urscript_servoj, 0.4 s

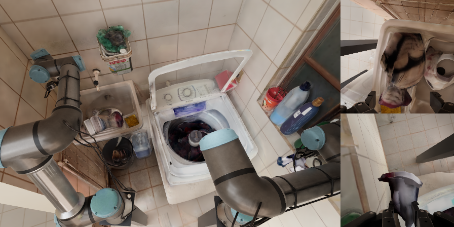R joints 17 -108 118 -100 -90 -78, 228 -602 907, 0 0 -100, -9 100 0, 31. L joints 110 -67 72 -82 -102 82, 529 577 910, -14 -28 -95, 84 46 -27, 87. Camera -105 14 1737, 56 2 -83, 4 -100 0
servoj([0.2920, -1.8895, 2.0558, -1.7398, -1.5724, -1.3669]) # right
rq_move(166) # right
servoj([1.9270, -1.1646, 1.2610, -1.4282, -1.7882, 1.4269]) # left
rq_move(1) # left

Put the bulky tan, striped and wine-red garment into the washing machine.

servoj([0.6479, -1.7215, 2.0859, -1.8938, -1.5926, -0.7869]) # right
rq_move(255) # right
